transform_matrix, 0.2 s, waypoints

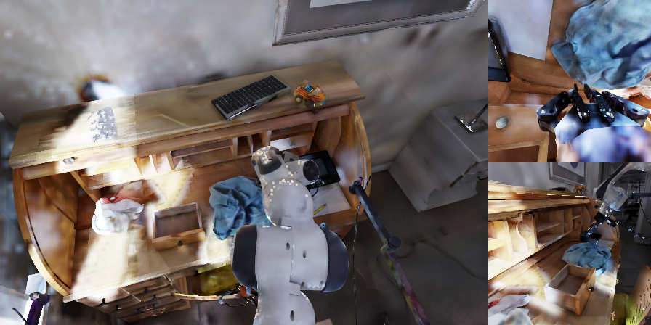R 668 -226 337, 52 23 -82, -33 94 5, 18. Camera 67 37 1334, 57 -17 -80, -27 -96 1
matrix: -0.785 -0.335 0.521 0.668 -0.251 0.941 0.227 -0.226 -0.566 0.048 -0.823 0.337; gripper: 0.018

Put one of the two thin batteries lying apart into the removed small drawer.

matrix: -0.803 -0.229 0.550 0.686 -0.116 0.966 0.232 -0.273 -0.584 0.122 -0.802 0.327
